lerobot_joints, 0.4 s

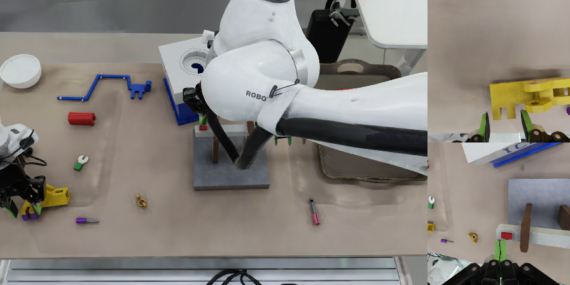R joints 15 -1 24 -116 14 125 32, 433 2 206, 1 27 -96, 3 -96 -27, 0. L joints -6 -23 9 -159 2 120 -7, 284 418 41, -30 -4 -95, 15 -99 0, 44. Camera -13 -7 858, 51 -2 -86, -1 -100 2
{"right_j1.pos": 15.3, "right_j2.pos": -0.8, "right_j3.pos": 24.0, "right_j4.pos": -115.6, "right_j5.pos": 14.0, "right_j6.pos": 125.0, "right_j7.pos": 31.8, "right_grip.pos": 0, "left_j1.pos": -5.5, "left_j2.pos": -22.6, "left_j3.pos": 8.6, "left_j4.pos": -158.8, "left_j5.pos": 2.1, "left_j6.pos": 119.8, "left_j7.pos": -7.1, "left_grip.pos": 52}

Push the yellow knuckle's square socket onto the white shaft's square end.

{"right_j1.pos": 15.3, "right_j2.pos": -0.8, "right_j3.pos": 24.0, "right_j4.pos": -115.6, "right_j5.pos": 14.0, "right_j6.pos": 125.0, "right_j7.pos": 31.8, "right_grip.pos": 1, "left_j1.pos": -5.6, "left_j2.pos": -21.8, "left_j3.pos": 8.7, "left_j4.pos": -160.3, "left_j5.pos": 2.0, "left_j6.pos": 122.1, "left_j7.pos": -7.0, "left_grip.pos": 52}
